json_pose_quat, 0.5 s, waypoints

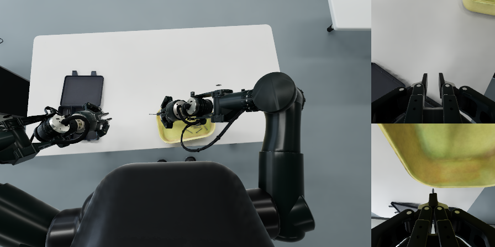R 317 43 106, 12 55 -82, -99 8 -10, 2. L 315 251 139, 29 -23 -93, -90 -40 -18, 21. Camera 135 -49 935, 16 -1 -99, -8 -100 0
{"right": {"position": [0.317, 0.043, 0.106], "rotation": [0.247, -0.658, 0.691, 0.166], "gripper": 0.002}, "left": {"position": [0.315, 0.251, 0.139], "rotation": [0.015, 0.814, -0.549, 0.188], "gripper": 0.021}}

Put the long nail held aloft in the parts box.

{"right": {"position": [0.332, 0.074, 0.118], "rotation": [0.287, -0.672, 0.656, 0.189], "gripper": 0.000}, "left": {"position": [0.328, 0.181, 0.155], "rotation": [0.032, 0.737, -0.656, 0.161], "gripper": 0.022}}
